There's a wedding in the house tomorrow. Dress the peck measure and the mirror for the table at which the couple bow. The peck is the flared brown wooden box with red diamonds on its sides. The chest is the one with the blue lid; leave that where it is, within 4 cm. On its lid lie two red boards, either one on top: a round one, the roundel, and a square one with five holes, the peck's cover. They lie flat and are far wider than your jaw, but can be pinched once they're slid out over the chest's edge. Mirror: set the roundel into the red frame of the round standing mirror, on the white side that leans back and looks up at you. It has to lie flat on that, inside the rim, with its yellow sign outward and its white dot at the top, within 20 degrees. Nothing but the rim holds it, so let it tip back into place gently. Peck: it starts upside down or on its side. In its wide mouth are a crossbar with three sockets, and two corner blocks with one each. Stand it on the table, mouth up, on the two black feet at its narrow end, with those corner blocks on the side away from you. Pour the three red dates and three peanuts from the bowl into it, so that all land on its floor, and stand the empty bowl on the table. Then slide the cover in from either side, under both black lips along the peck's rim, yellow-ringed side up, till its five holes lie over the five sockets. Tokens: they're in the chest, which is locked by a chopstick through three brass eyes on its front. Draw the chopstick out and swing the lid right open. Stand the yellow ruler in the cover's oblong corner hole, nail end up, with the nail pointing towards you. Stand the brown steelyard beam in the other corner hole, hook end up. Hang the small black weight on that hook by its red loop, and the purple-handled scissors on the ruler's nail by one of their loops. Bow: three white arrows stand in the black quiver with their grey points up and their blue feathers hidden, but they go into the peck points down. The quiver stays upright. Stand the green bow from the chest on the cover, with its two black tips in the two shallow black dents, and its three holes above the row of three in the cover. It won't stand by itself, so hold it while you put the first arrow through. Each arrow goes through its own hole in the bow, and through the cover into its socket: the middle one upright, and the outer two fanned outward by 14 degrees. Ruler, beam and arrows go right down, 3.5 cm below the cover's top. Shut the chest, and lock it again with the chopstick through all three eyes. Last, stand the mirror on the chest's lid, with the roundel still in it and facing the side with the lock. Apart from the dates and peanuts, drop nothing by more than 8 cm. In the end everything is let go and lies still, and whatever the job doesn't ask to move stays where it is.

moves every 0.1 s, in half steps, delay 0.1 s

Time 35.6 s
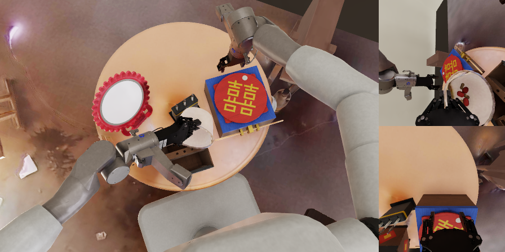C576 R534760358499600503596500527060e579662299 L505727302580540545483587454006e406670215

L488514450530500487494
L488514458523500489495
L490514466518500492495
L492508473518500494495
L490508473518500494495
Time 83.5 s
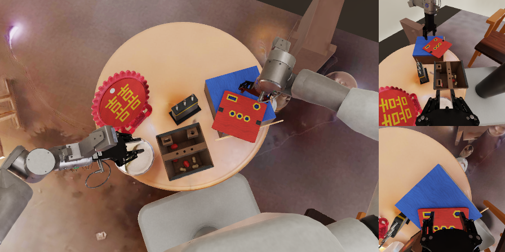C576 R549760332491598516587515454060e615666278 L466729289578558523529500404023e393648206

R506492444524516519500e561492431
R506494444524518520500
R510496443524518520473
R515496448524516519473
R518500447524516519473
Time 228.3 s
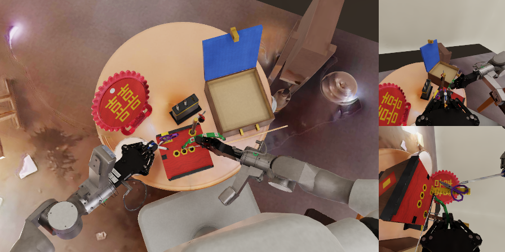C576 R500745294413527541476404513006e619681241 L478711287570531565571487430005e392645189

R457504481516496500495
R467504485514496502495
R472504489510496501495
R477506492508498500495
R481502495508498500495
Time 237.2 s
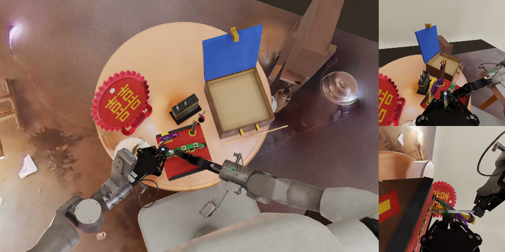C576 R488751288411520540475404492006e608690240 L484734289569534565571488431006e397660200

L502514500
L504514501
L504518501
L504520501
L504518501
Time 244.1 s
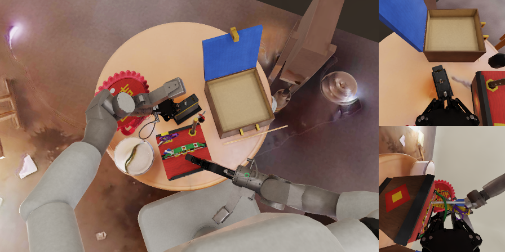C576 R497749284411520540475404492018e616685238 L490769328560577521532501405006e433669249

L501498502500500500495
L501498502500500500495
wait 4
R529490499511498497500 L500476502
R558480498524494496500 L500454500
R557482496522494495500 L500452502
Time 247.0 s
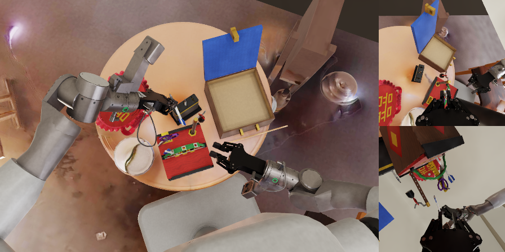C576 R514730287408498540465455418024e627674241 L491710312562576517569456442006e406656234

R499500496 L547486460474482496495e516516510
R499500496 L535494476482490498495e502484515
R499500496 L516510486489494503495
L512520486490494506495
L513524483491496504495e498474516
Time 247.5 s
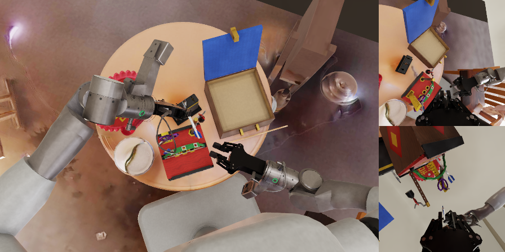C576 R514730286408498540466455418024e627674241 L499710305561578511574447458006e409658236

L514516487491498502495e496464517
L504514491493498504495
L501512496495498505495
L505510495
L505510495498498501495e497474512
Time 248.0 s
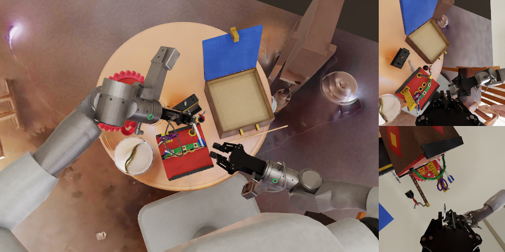C576 R514730286408498539466455418024e627674241 L502713303560580507576446462006e409654239

L506510493495496503495e497468514
L500510494495498505495
L500506498
hold
hold
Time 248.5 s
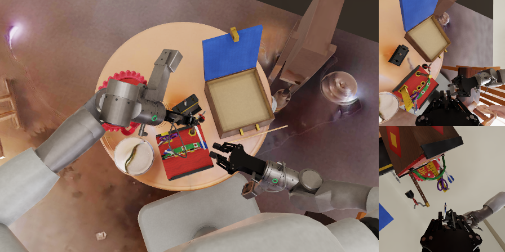C576 R514730286408498539466455418024e627674241 L503715301559581506577446465006e409650241

hold
R488500507500498498500
R478500513
R475496518
R480496515
R484498513
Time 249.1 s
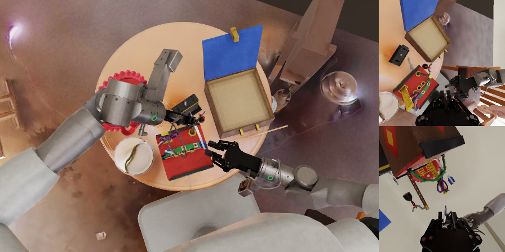C576 R510730288408499538466455417024e625675241 L503715302559581506577446465006e409650241

R487500509
R488502507
R488502507
R489502510
R490502508
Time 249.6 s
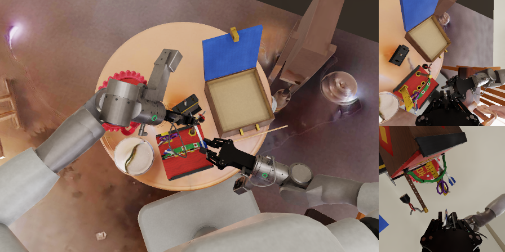C576 R507730290408499538466455417024e624677242 L503715302559581506577446465006e409650241

R494502507500500498476
R497502503500500498476e499498510
R499498504500500500487
hold
hold
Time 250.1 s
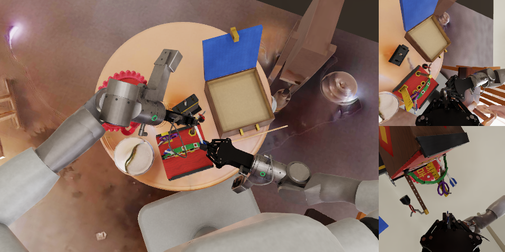C576 R506730290408500538466455417005e623677243 L503715301559581506577446465006e409650241

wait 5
L500500500500500500515
L500500500500500500515
L500500500500500500512
R502504500
hold
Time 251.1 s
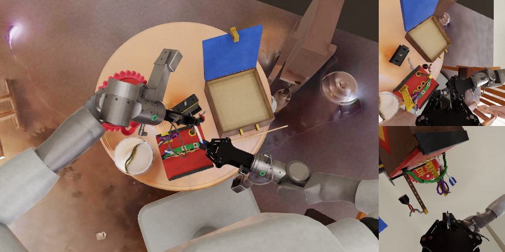C576 R506730290407499538467455417005e623677243 L502715302559581506577446465019e408650240

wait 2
L477482492502500499500
L454464484505500497500
L445458488507500498500
R507498498494502500496 L448484478511502497500e458478446
R510496494487502503496 L444510467516504496500e456488429
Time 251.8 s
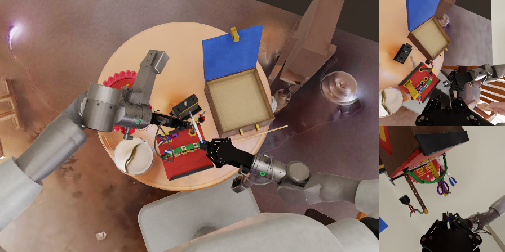C576 R506730291408499538466455418005e623677243 L495709299560579509576446463019e403648233

R510494492483500504496 L439526456514504495500
R498492500478500505496 L455534449517502492500
R488488505474502506496 L468542447521500491500
R482484506476502506496 L477540443517500492500
R483482508476500506496 L500546444517498492500
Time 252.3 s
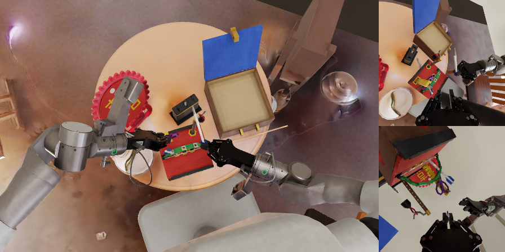C576 R506729291408504540467437430005e625675244 L483717288565572522572450451019e394648212

R483482510474502506496 L519550449521496491500
R485482511476502506496 L529550443517496490500
R485482509476502504496 L533548444515494491500
R487482511476500504496 L540548448514490493500
R487480511476500506496 L544548447512490493500
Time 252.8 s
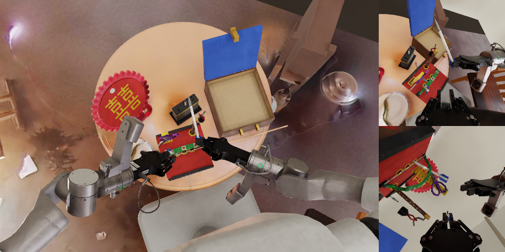C576 R503726293409509540468422446005e626674245 L488727280568563538572456446019e393651201

R489482512476502504496 L539548442512488493500
R489480512474502504496 L536548439512486493500
R489480512474502504496 L535548435512484493500
R490480514476502504496 L517546432509482496500
R491480512476502504496 L500548426507482498500
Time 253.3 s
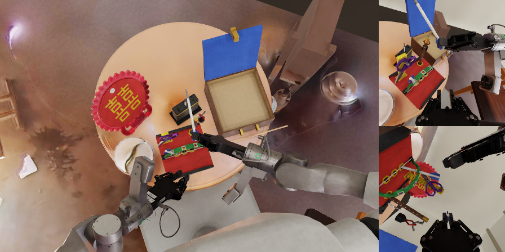C576 R500722296409516539471410469005e627673247 L496738267563552557577461450019e396659194

R493478513476502504496 L493544428509482498500
R492476515470502505496 L493532453504490499500e512516470
R492474516464502505496 L502516476e506508483
R491470518462502505496
R492468516464502503496
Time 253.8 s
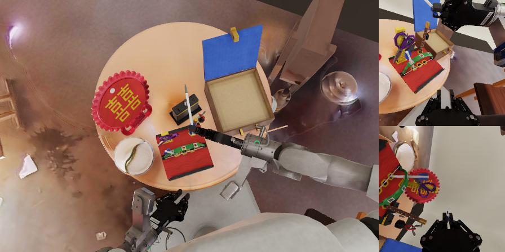C576 R498718299410525535473404499005e628671249 L495744258560549564580462454019e398662188

R494468517464502503496
R494470515462504503496
R496470516464504503496
R495470511464502503496
R495474511463504501496
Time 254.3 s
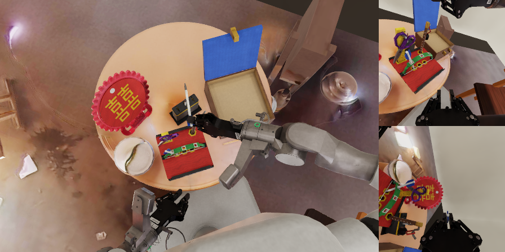C576 R498712303410534528476409535005e628669252 L495744258559549564580462454019e398662188

R495474511465504501496
R496474509464504503496
R496476507464506503496
R495478503463506501496
R494480500463506501496
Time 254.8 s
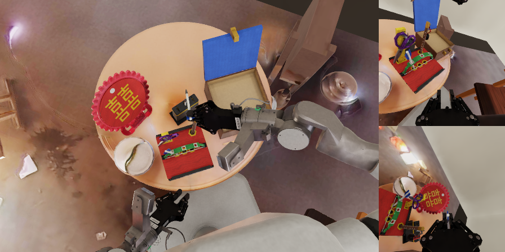C576 R497709304411541520479425563005e627670254 L495744258559549564580462454019e398662188

R494482499465506501496
R495486495465506501496
R494490490463508501496e486518497
R491492487463508501496e485522494
R488494481462508503496
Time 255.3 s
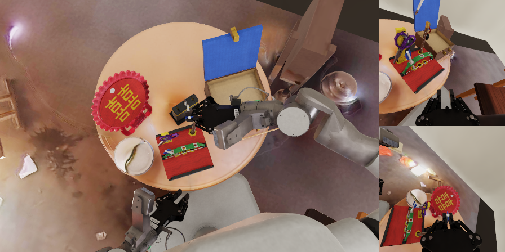C576 R496707302412547509485455588005e624673255 L495744258559549564580462454019e398662188

R489498477463510501496
R488504472463510501496
R486506466463510501496
R485512461465510501496
R485512461469508500496
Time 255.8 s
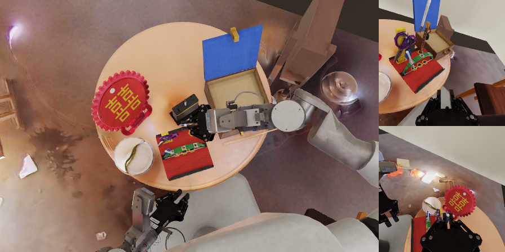C576 R494708296413549502493483598005e621677253 L495744258559549564580462454019e398662188

R489512470475506500496
R492512482487504501496
R496516491
R498520493498500501496
R499518496
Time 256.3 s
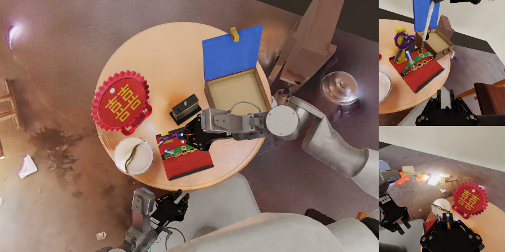C576 R492712291413549499498498600005e619680250 L495744258559549564580462454019e398662188

R499516496498500500496
R499514498
R499512498498500500496
R499512498
R499506498
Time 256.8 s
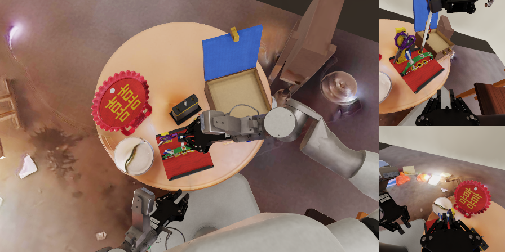C576 R492716291413549498498500600005e619681249 L495744258559549564580462454019e398662188

hold
hold
hold
R502504500
R504508499500502500496
R506510500
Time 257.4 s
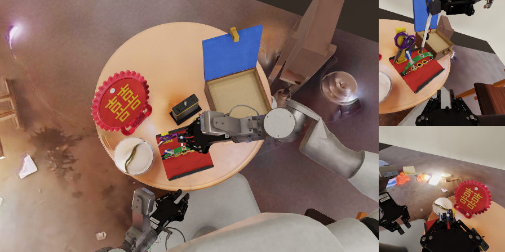C576 R492716290413549499498500600005e619681249 L495744258559549564580462454019e398662188

R506510500
R503506503
R501502502
hold
hold
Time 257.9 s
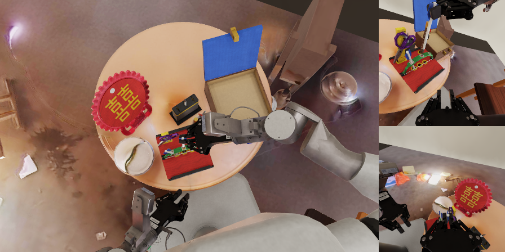C576 R493718290413549499499500600005e619680248 L495744258559549564580462454019e398662188

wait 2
R500502500500500500507
hold
R500506500
R500510500
R500512500
R500512500
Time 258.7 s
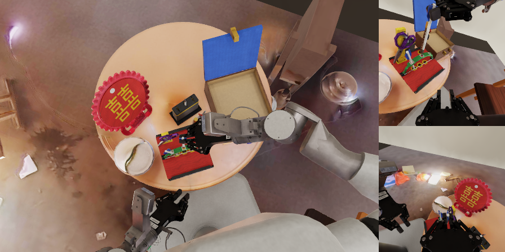C576 R493719291413549499499500600006e619681248 L495744258559549564580462454019e398662188

R500510500
R500510498
R500512498
R500516498
R500520498
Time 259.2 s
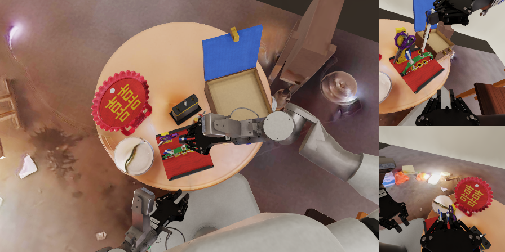C576 R493721291413549499499500600006e618681248 L495744258559549564580462454019e398662188

R500522498
R500524498
R500526498
R502526499
R502524499
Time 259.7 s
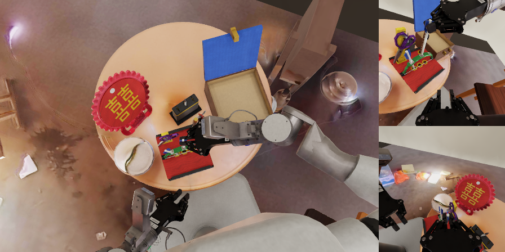C576 R493727291413549499499499600006e618682247 L495744258559549564580462454019e398662188

R502516499
R500512498
R500512498
R500514498
R500514498
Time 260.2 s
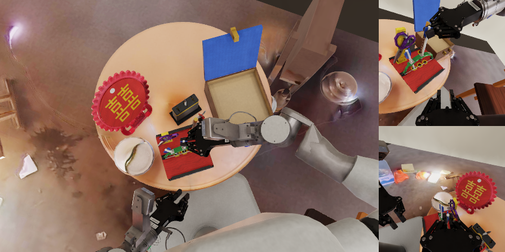C576 R493729291413549499499500600006e617682247 L495744258559549564580462454019e398662188

R499514498
R499512498
R500508500
hold
hold
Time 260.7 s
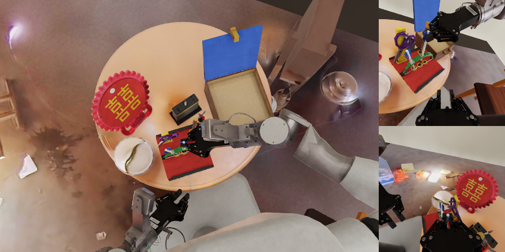C576 R493732291413549499499500600006e616683247 L495744258559549564580462454019e398662188

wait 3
R500504498
R500510498
R500514498
R500514500
R500514500
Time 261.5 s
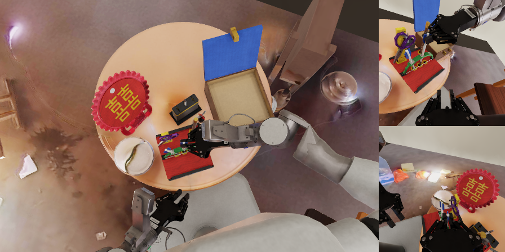C576 R493734290413549499499500600006e616683246 L495744258559549564580462454019e398662188

R500514500
R500518500
R500520500
R500518500
R500510500
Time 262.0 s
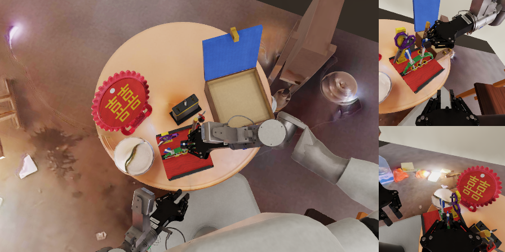C576 R493738290413549499498500600006e615684246 L495744258559549564580462454019e398662188

R501508502
R500512502
R500514500
R500514500
R500510500
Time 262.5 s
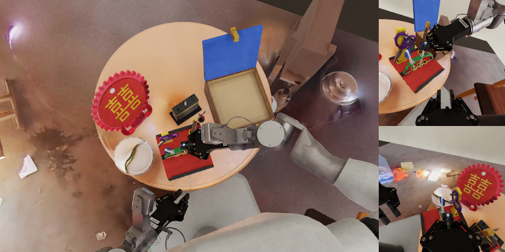C576 R493741290413549499498500600006e614685246 L495744258559549564580462454019e398662188

R500506500
hold
hold
hold
R500500502500502500514 L481506524498504501500
R500500502500502500513 L463510546495508503500
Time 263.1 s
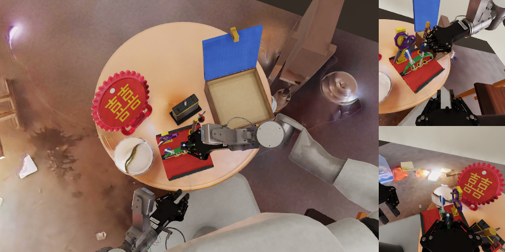C576 R493742290413549499499500600007e614685246 L495744258560550563580461454019e398662189

R500500498500500500509 L447508569499510504500
L467502547501506502500
R513492499 L465502547501506504500
R525486500 L465504549499510504500
R531482500 L451502570500510506500
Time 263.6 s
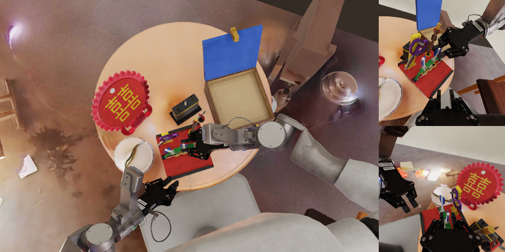C576 R494741291413549499499500600018e615684246 L487747269564553556577461449019e397659192

R519490499 L469500548501506504500
R519490499 L471496548501508504500
R523484498 L470500552499514506500
R529482499 L457496574502514507500
R519488497 L473494551503506505500e502506515
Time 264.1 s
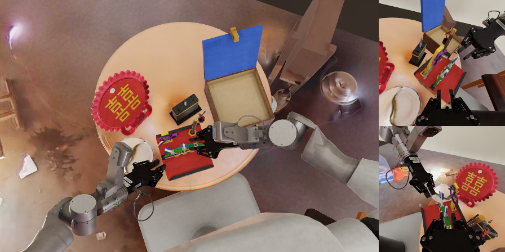C576 R501737291413549500499500600018e620680245 L477747282567557548573464441019e396658199

R507496498 L477494550502508507500e506510518
L482496555502514509500
L472492579505516512500
L482492553504510507500
L494496554504510509500
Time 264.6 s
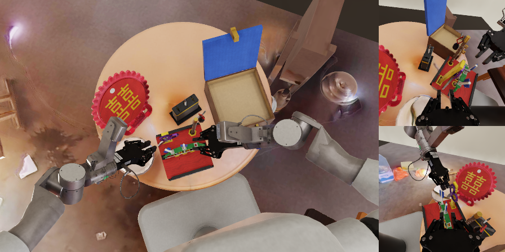C576 R502737291413549499499500600018e621679245 L471747296567561543569471434019e398660207

L507506562504516516500
L508500581508518517500
L521508573506516516500
L532518568506512516500
L543520565506514516500
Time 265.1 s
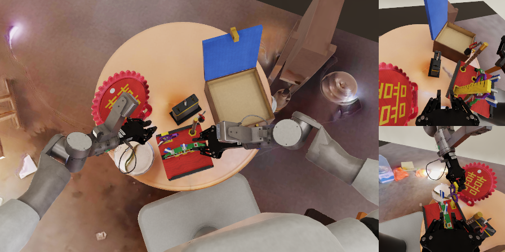C576 R502737290413549499499500600018e621679245 L473749309563568538564481425019e402662219

L527512540506508510500
L530512536506506510500e531518533
L538526538505508514500
L555524545503510511500
L535516532502506507500
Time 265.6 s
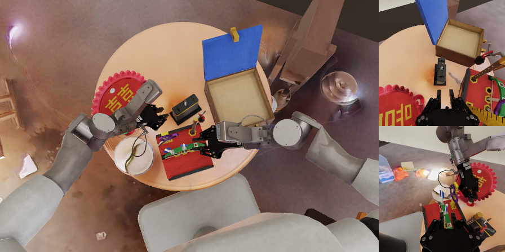C576 R502737290413549499499500600018e621679245 L481755320558573536559492420019e411666231

L527514525502504507500
L525518523504504507500
L530514522505504505500
L523512516
L519510513501502504500
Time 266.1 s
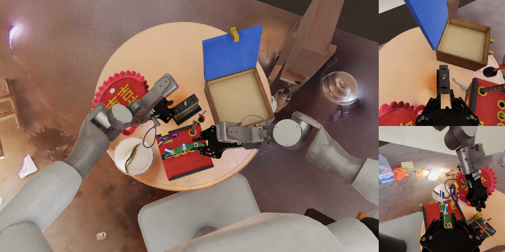C576 R502737290413549499499500600018e621679245 L488759327555575536557498418019e419669239

L516510510
L515506508
L510504509501502502500
L513504507
L515504508501502502500
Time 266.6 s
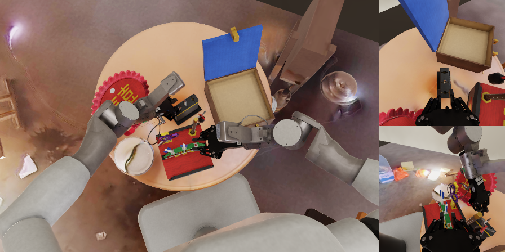C576 R502737290413549499499500600018e621679245 L491761329554576536556499417019e422669241

L510504509
L507502504
L503500503
L504500501
L504498501
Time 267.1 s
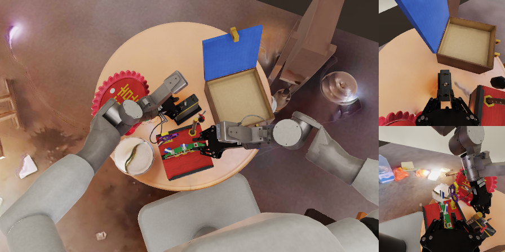C576 R502737290413549499499500600018e621679245 L491762330553577536556500417019e424670242

L506498500
L506498500
L506498500
L506498500
L506498500
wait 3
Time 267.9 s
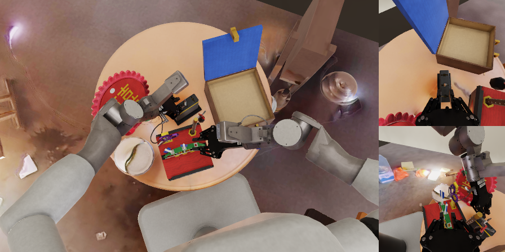C576 R502737290413549499499500600018e621679245 L492762330553577536556500417019e424670243

hold
L505510503
L511518507
L511520505
L508518502
L507516504
L507516504
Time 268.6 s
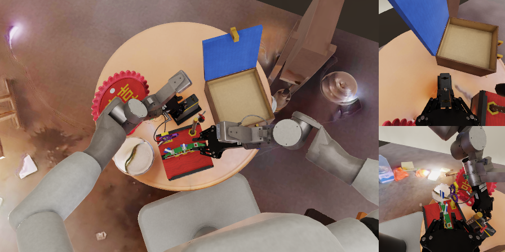C576 R502737290413549499499500600018e621679245 L494764332553577536556501417019e428671244

L508516502
L506516501
L506516501
L504510501
L500506498500500502481
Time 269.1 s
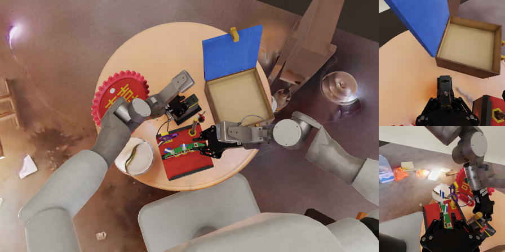C576 R502737290413549499499500600018e621679245 L496767333553577536556501417019e432672245

L499504498500500502481
L500502498500500500490
L500502500500500500496
L500502500500500500496
L500500500500500500496
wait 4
R519486499502500515500 L498474500
R537472499505500528500 L498448500
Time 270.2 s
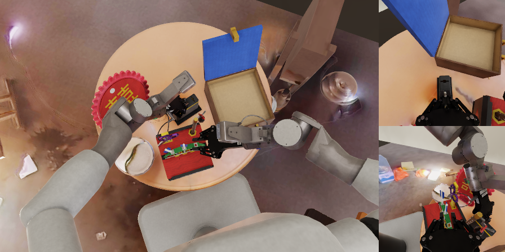C576 R502735290411546499499499600018e622679244 L497767332552577536556501417005e431672245

R549480496505500530500 L499428504
R541480492503500530500 L499426504
R536476488502500532500 L499428504
R534470488502498532500 L499428504
R539462485502498532500 L499428504500498498495
